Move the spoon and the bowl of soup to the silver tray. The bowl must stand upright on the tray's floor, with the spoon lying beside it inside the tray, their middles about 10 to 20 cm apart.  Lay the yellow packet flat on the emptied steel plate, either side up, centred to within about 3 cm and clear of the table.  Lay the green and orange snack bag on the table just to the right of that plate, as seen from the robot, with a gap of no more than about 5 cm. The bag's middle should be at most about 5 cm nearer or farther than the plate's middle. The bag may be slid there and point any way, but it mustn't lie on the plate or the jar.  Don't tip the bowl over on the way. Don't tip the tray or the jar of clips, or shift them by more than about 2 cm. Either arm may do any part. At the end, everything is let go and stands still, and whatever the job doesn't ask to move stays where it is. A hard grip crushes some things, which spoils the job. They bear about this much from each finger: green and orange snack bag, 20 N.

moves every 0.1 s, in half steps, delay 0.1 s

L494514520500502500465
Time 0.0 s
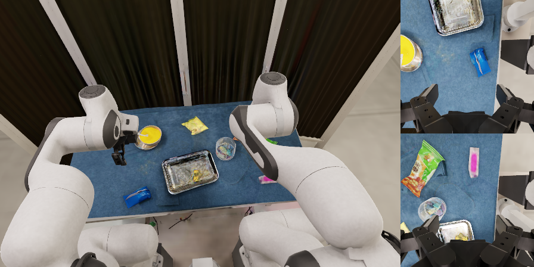C555 R547698375501600500510500400085e558616257 L422699366499600499508499400085e434615249

L491526539500506500465
L484542563500508500468
L479558578496512500483
L474566588494512499500
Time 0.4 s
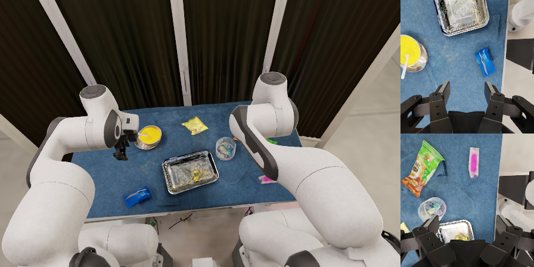C555 R547698375501600500510500400085e558616257 L421701370499600502506502400051e433613252

L476554570492510499500
L476552572492510499500
L475552576494512501500
L473554584496514502500
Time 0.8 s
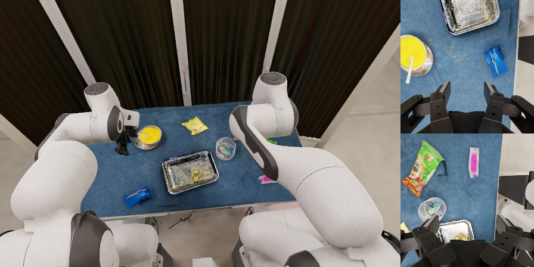C555 R547698375501600500510500400085e558616257 L419708380500600501502501400050e432609266

L476546568496512502500
L476550570496512502500
L475552576496512502500
L475556584498514502500
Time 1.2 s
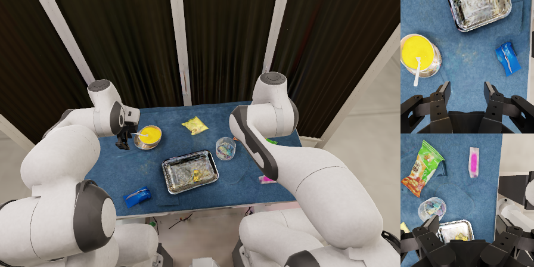C555 R547698375501600500510500400085e558616257 L416714390500600501498501400050e430607279

L478548570496512502500
L478552572496512502500
L477556576496512502500
L476558586498514500500
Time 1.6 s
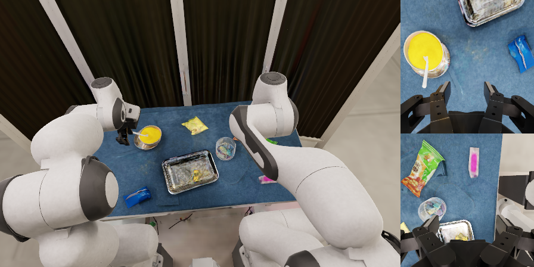C555 R547698375501600500510500400085e558616257 L413720399500600501493501400050e429607292

L480550570498512500500
L479554574496512500500
L481556579496512500500
L480560587498512498500
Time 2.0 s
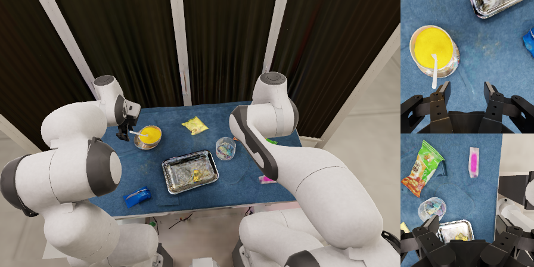C555 R547698375501600500510500400085e558616257 L410727410499600500487500401050e427610306

L484552573498510498500
L484554571498508498500
L486550567498508496500
L486546565498508496500
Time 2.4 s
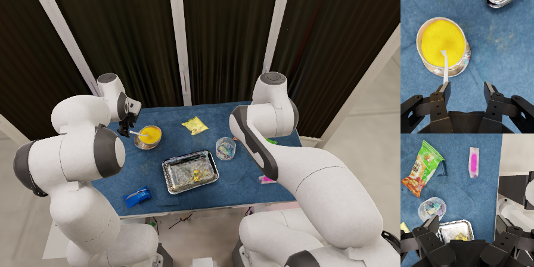C555 R547698375501600500510500400085e558616257 L408734419499600500483500401050e426614316

L487542559498508496500
L487538551500506496500
L491530539500504496500
L491526531
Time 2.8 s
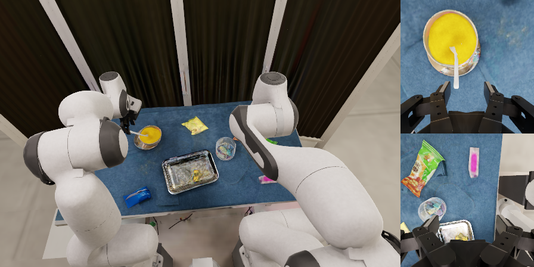C555 R547698375501600500510500400085e558616257 L406738426499600500480500402050e425617323

L494522528500504496500
L494520528
L494522528
L494522526498504496500
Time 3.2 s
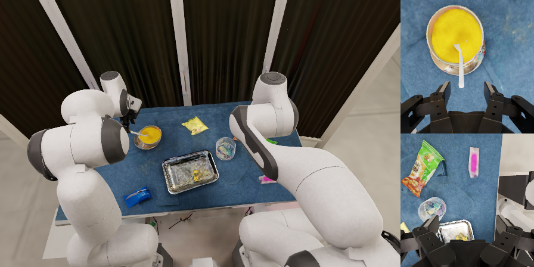C555 R547698375501600500510500400085e558616257 L406739429498600500479500402050e425619326

L494524526498504496500
L496522522
L497520516
L499516512
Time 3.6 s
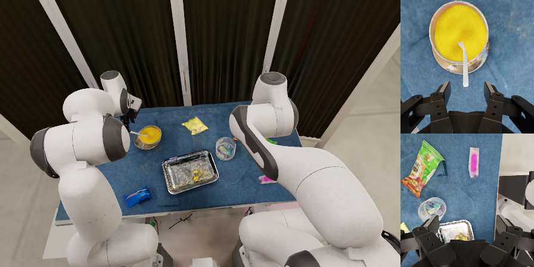C555 R547698375501600500510500400085e558616257 L405741431498600500478500403050e424620328

L499512508
L499510508
L499510506
L499512506
L500512504
L500512504
L500512504
L500512504
L500512504
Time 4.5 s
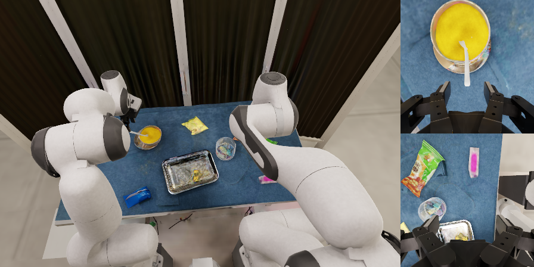C555 R547698375501600500510500400085e558616257 L405741432499600500478500403050e424621329

L500512504
L500508504
L502504504
L504500502
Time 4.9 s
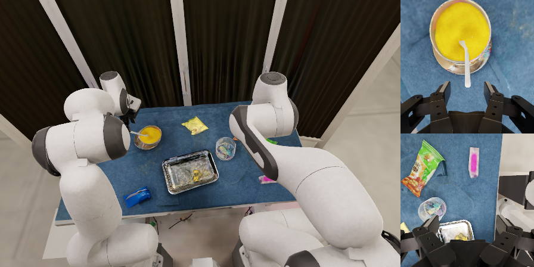C555 R547698375501600500510500400085e558616257 L404743432500600500477500403050e424622330

L504496500
L504496498
L504496498
L504496496
L504496496
L504496496
L504496496
L504496496
L502496498
L502496498
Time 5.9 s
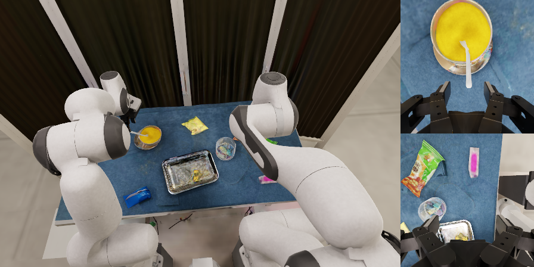C555 R547698375501600500510500400085e558616257 L405743433500600499477499403050e424622331

L500496498
L500498498
L506520497500496500500
L512540495500492500500
L512542495500492500500
L510552497502490500500
L508552499504492502500
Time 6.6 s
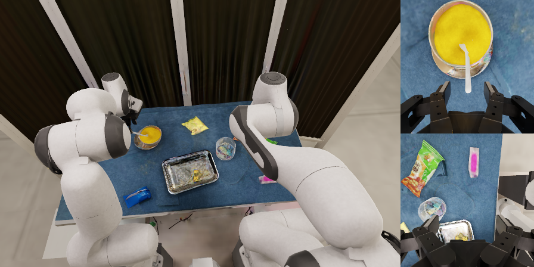C555 R547698375501600500510500400085e558616257 L406746432501600498478498402050e424623332

L506548501504492502500
L506542499504492502500
L506534501504494502500
L504524500504494502500
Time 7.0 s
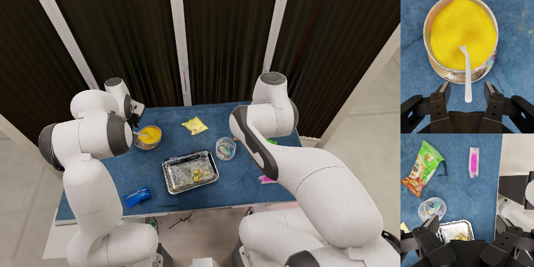C555 R547698375501600500510500400085e558616257 L407753432501600498480499402050e424626335

L504522500504494502500
L504520498504494502500
L504522498
L504524498
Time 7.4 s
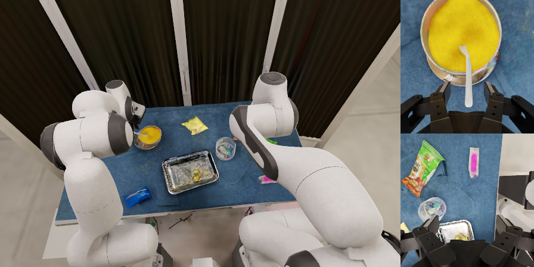C555 R547698375501600500510500400085e558616257 L407756432501600498480499402050e423627337

L504520498
L504514500
L504508500
L504506500
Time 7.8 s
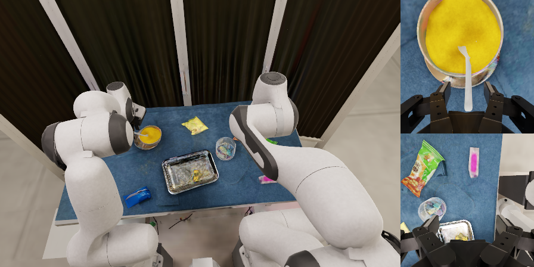C555 R547698375501600500510500400085e558616257 L407758432501600498481499402050e423627337

L504504500
L504504500
L504504500
L504504500
L504504498
L502504496
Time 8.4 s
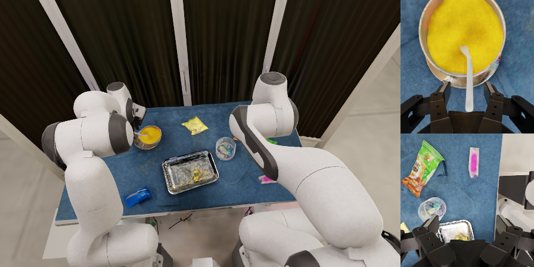C555 R547698375501600500510500400085e558616257 L407758432501600500482500402050e424627338

hold
hold
L498496500
L496496500
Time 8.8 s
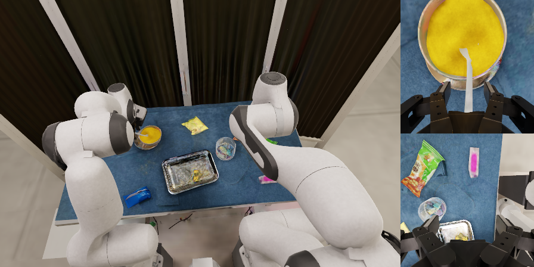C555 R547698375501600500510500400085e558616257 L407759432501600500483500402050e424627338

L496496500
L496496500500502500460
L496496500500502500460
L496496500500502500460
L496496500500502500469
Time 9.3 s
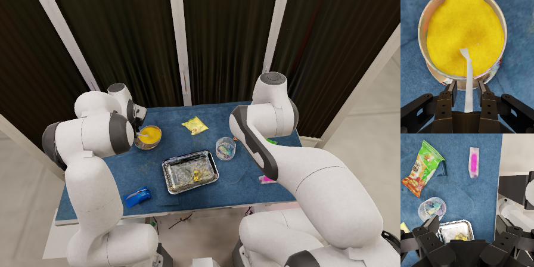C555 R547698375501600500510500400085e558616257 L407759432501600500483500402024e424627338

L496496500500502502484
L496496500500502500491
L496496500500502500491
L496496500500502500491
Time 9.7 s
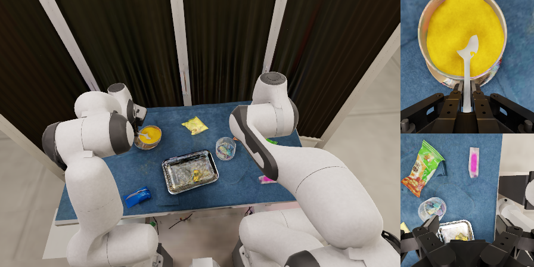C555 R547698375501600500510500400085e558616257 L407759432501600500483500402009e424627337

L496496500
L496496500
L496496500
L498496500
L498474500
L500450500
L500426498498486500491
L501410494498472500491
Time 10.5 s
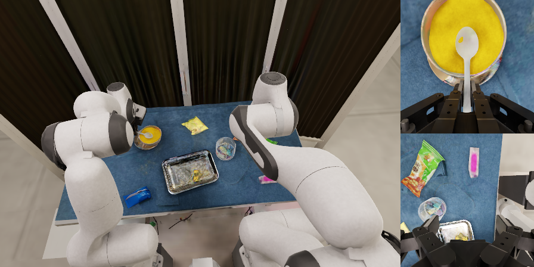C555 R547698375501600500510500400085e558616257 L407755433501600501483501402009e424626335

L509416485498458500491
L520428478498450500491
L540460457496448500491
L553486440496446500491
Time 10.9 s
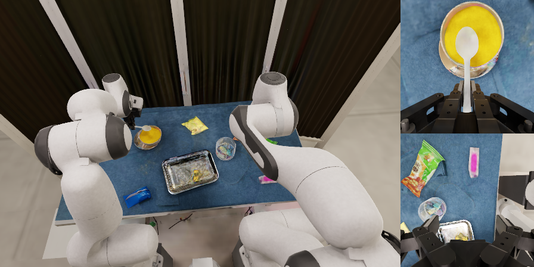C555 R547698375501600500510500400085e558616257 L408743432500600502504502400009e426621330

L563504427496446500491
L565510421496446500491
L563510421498446500491
L561506423500446500491
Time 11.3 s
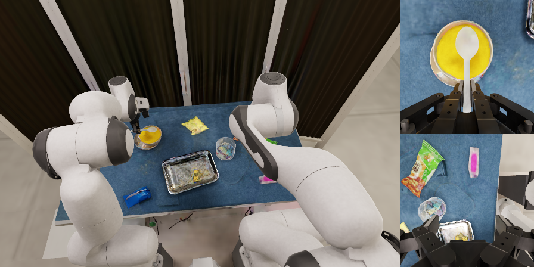C555 R547698375501600500510500400085e558616257 L417744423501600499530499405009e429618324

L559504423502446500491
L559504423502446500491
L561504423502446500491
L561504423500446502491
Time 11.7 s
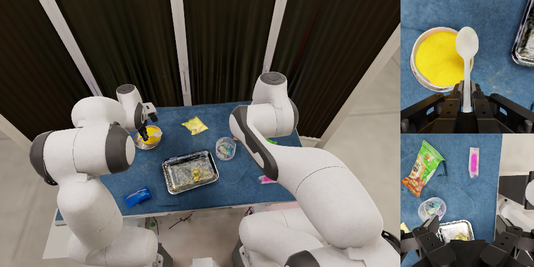C555 R547698375501600500510500400085e558616257 L425746414501600500552499414009e431615319

L559504425500446502491
L559504427502448502491
L557504427502448502491
L555504427502448502491
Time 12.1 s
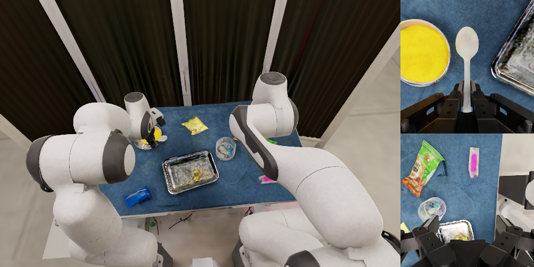C555 R547698375501600500510500400085e558616257 L436748404502600499575498434009e432612312

L557502427502448502491
L557502427502448504491
L559502427502450504491
L559504427502450504491
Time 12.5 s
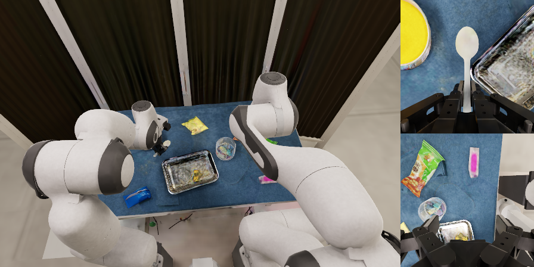C555 R547698375501600500510500400085e558616257 L444749395502600499589498454009e433610307

L556504429502450504491
L554504429502450504491
L554504429502450504491
L554504430502450504491
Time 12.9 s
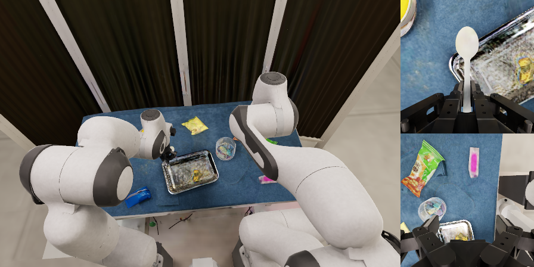C555 R547698375501600500510500400085e558616257 L453750385502600499598498479009e434609302

L552512434502450504491
L548518438504450504491
L539536447504450504491
L532548455502452504491
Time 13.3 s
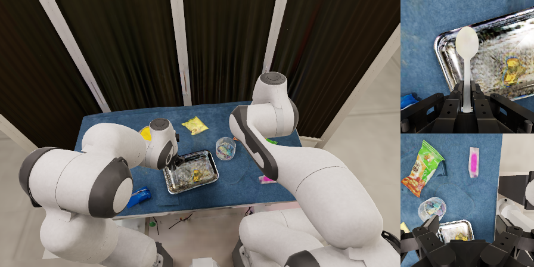C555 R547698375501600500510500400085e558616257 L461753377502600500600498505009e435608299

L521542470502464504491
L516548481500472504491
L513550489500476504491
L511550493500480504491
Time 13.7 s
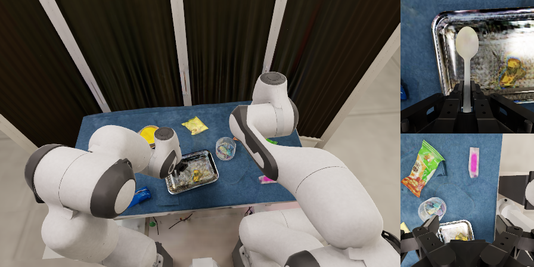C555 R547698375501600500510500400085e558616257 L464758372501600501597498526009e437609301

L510548495500488504491
L508544497500494502491
L506538499
L506528501
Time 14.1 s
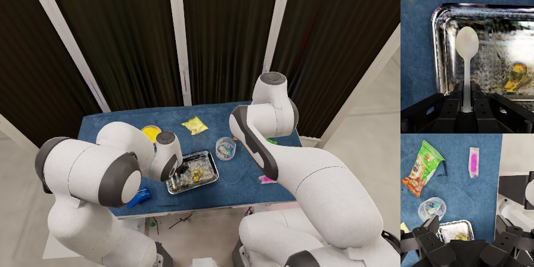C555 R547698375501600500510500400085e558616257 L464763371501600501595499531009e439610306

L506526501
L506526503
L504528504
L504530504
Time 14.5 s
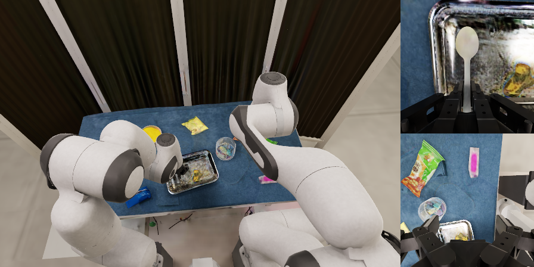C555 R547698375501600500510500400085e558616257 L464765371501600501595498531009e440611309

L504526504
L504520504
L503516506
L503512506
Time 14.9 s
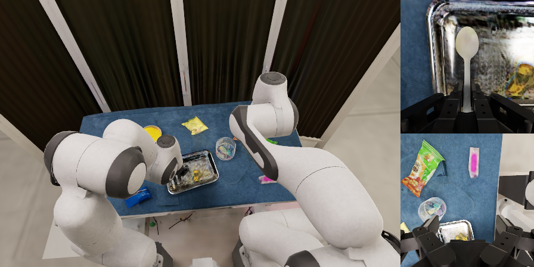C555 R547698375501600500510500400085e558616257 L464767370501600501595498531009e440612311

L505510508
L505510508
L505510508
L503510506
L503512506
L503510506
L501510506
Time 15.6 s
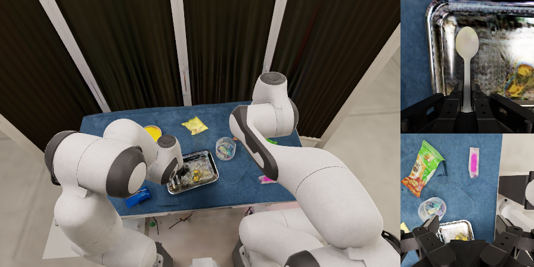C555 R547698375501600500510500400085e558616257 L465767371501600501595499531009e440612311

L502510504
L502508504
L502508504
L502508504
L502508504
L502508504
L502508504
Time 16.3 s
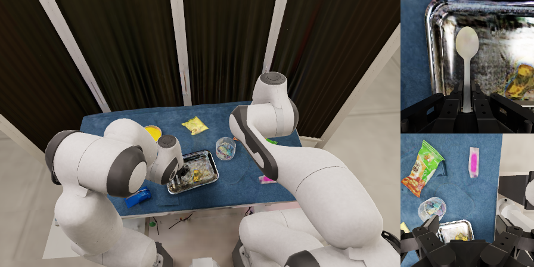C555 R547698375501600500510500400085e558616257 L465768371501600501595499531009e440612312

L502506504
L500504504
hold
hold
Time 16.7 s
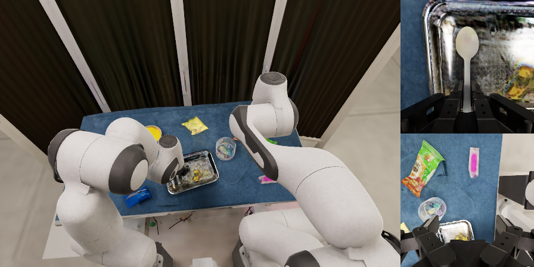C555 R547698375501600500510500400085e558616257 L465769371500600501595499531009e441613313

hold
hold
hold
L500498500500500500529
L500498500500500500529
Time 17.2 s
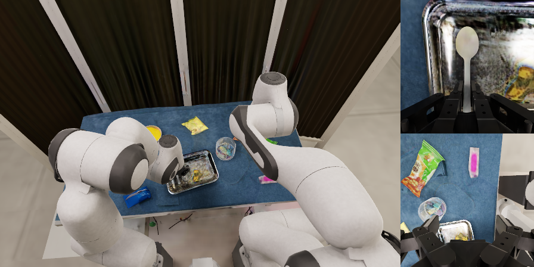C555 R547698375501600500510500400085e558616257 L465769372500600501595500531009e441613313

L500498498500500500529
L500498498500500500516
hold
hold
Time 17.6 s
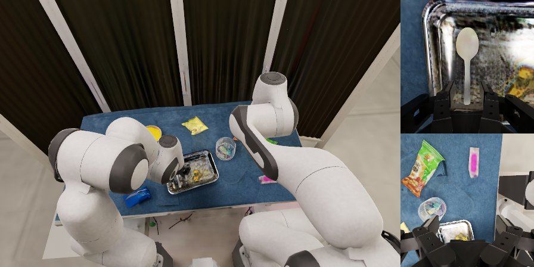C555 R547698375501600500510500400085e558616257 L465769372500600501595499531038e441613313

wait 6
L498474500
L498452500
L476422522500502496500
L454396542503502490500
L439398559503504488500
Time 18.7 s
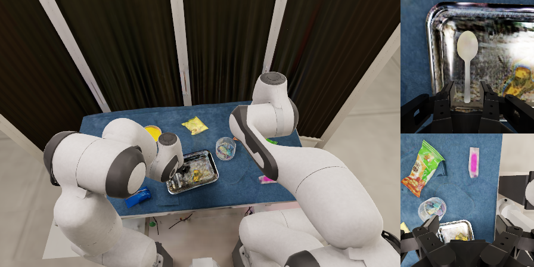C555 R547698375501600500510500400085e558616257 L464765373500600501595499531038e439612310

L430412562503504486500
L433432558501504486500
L459462535499504488500
L463478537499504488500
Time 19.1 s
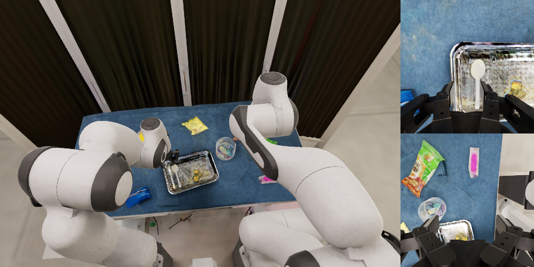C555 R547698375501600500510500400085e558616257 L453752383505600504595494530038e434609301

L462486543499504486500
L451488556499506486500
L462492547499504488500
L457496552497504488500
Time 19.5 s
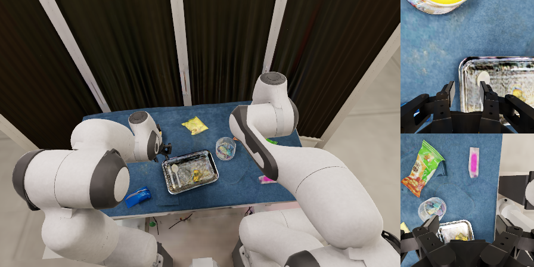C555 R547698375501600500510500400085e558616257 L444748391509599506595489528038e432609302

L459500559497504486500
L452500566497506484500
L463502555499504488500
L461502557499504488500
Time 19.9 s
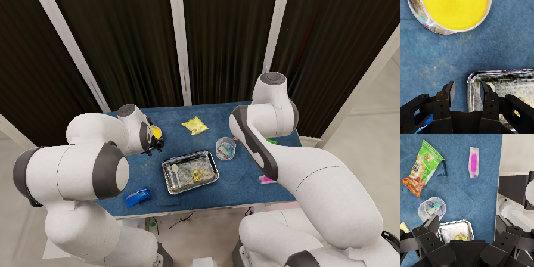C555 R547698375501600500510500400085e558616257 L437747397513599506595486527038e431610305

L461500561499504486500
L454496568500506482500
L465498557499506486500
L461500561499506486500
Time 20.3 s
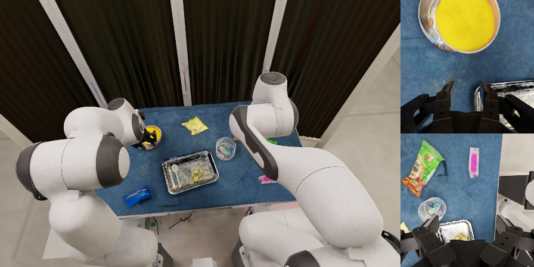C555 R547698375501600500510500400085e558616257 L429746405516598506595483526038e430611311

L462504565501506484500
L455504572502506482500
L467506559501504484500
L469512557501504484500
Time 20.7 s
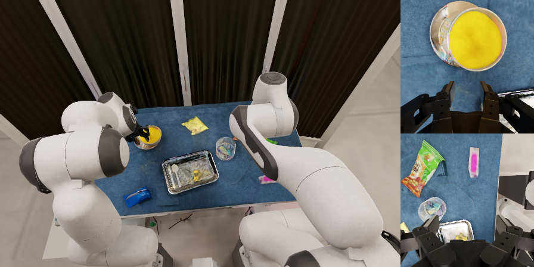C555 R547698375501600500510500400085e558616257 L420745414521598507595478524038e428614317

L475514556501504484500
L479514554501506484500
L480514550501506486500
L484512547503504486500
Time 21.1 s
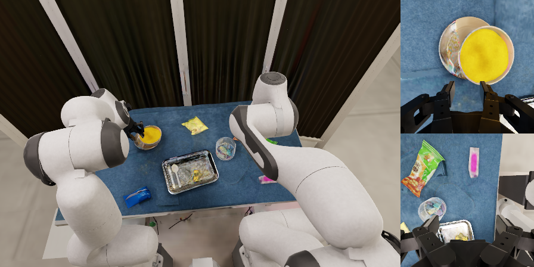C555 R547698375501600500510500400085e558616257 L415747419523597506594476523038e426617323

L495508536503504486500
L501506530503504486500
L504504526503504488500
L504504526503504488500
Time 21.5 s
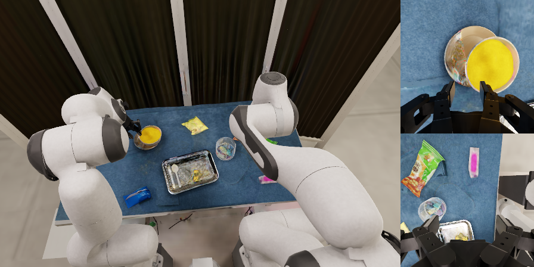C555 R547698375501600500510500400085e558616257 L411748423525597506594474523038e424620327

L504504528503504488500
L504504528503504488500
L502506528503504488500
L506504523503504488500
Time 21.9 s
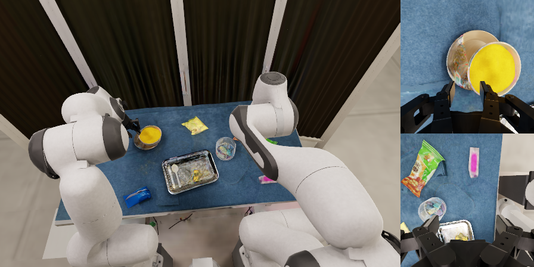C555 R547698375501600500510500400085e558616257 L409749425526596506594474522038e423621329

L510502519503504488500
L515500515503502488500
L517498514503502488500
L517498514503502488500
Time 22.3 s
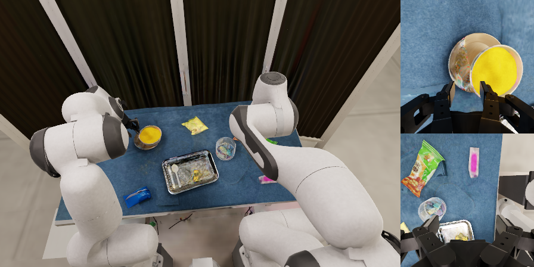C555 R547698375501600500510500400085e558616257 L408749426526596506594473522038e423622330

L515498513503504490500
L515498513505504490500
L515498513505504490500
L515500511503502490500
L515500511503502490500
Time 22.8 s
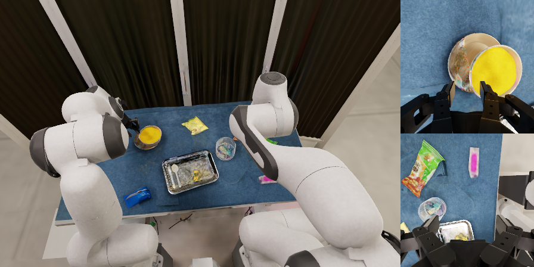C555 R547698375501600500510500400085e558616257 L408749426526596506594473522038e423622330

L515500511503502490500
L515498511503502490500
L515498511503502490500
L515498511503502490500
L515498511503502490500
L515498511503502490500
L513500511503502492500
L507500509503502494500
L503502506
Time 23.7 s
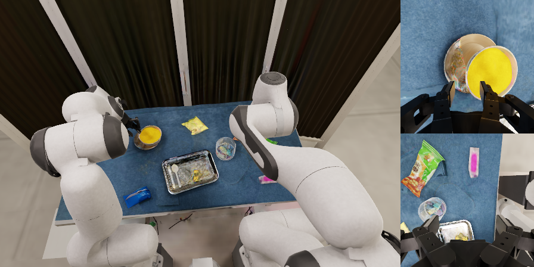C555 R547698375501600500510500400085e558616257 L410749427529595506593470521038e423622330

L504500504
hold
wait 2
L508518501
L510532501
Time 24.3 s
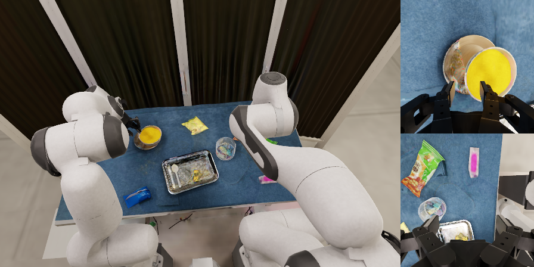C555 R547698375501600500510500400085e558616257 L410749427530595507593469521038e423622331

L510536501
L510538503
L509534507
L507530509
